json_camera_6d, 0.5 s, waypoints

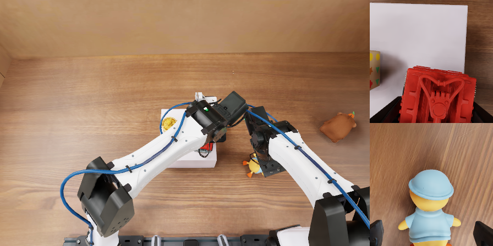R 270 112 787, 35 32 88, 25 87 -42, 79. L 59 24 745, -1 5 100, 100 -4 2, 53. Camera 850, -2 -42 -91
{"right": {"position": [0.270, 0.112, 0.787], "rotation": [0.902, -0.368, -0.226, 0.250, 0.872, -0.422], "gripper": 0.079}, "left": {"position": [0.059, 0.024, 0.745], "rotation": [-0.036, -0.998, 0.053, 0.999, -0.036, 0.015], "gripper": 0.053}}

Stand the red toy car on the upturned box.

{"right": {"position": [0.270, 0.112, 0.787], "rotation": [0.902, -0.368, -0.228, 0.249, 0.872, -0.421], "gripper": 0.080}, "left": {"position": [0.055, -0.001, 0.755], "rotation": [-0.143, -0.990, -0.015, 0.988, -0.143, 0.057], "gripper": 0.013}}
